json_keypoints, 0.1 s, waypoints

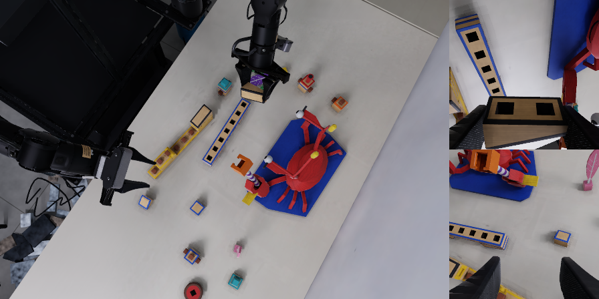R 249 -208 241, 65 32 -69, 27 -95 -18, 47. L 342 122 188, 25 -48 -84, 94 -10 33, 63. Camera 453 -195 964, -12 18 -98, 84 55 0
{"right": {"points": [171.0, -246.2, 323.6, 239.7, -176.6, 246.5, 257.8, -239.5, 234.6]}, "left": {"points": [312.2, 179.5, 289.5, 380.8, 118.3, 202.0, 303.0, 126.3, 174.6]}}

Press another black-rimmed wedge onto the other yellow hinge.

{"right": {"points": [185.5, -233.4, 330.0, 246.4, -153.4, 255.4, 268.8, -218.9, 237.7]}, "left": {"points": [302.5, 161.9, 298.5, 354.9, 91.1, 214.2, 315.8, 94.4, 197.9]}}
